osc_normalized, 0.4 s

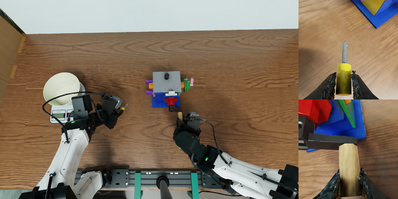R 234 -72 63, 80 20 -56, 1 -94 -33, 18. L 273 193 93, 47 -50 -73, -61 -78 15, 13. Camera 68 33 799, 34 4 -94, 0 -100 -4

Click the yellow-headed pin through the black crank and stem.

[0.022, -0.007, 0.074, 0.013, -0.003, 0.002, 0.76, 0.003, -0.294, 0.233, -0.170, 0.534, 0.496, 1.00]
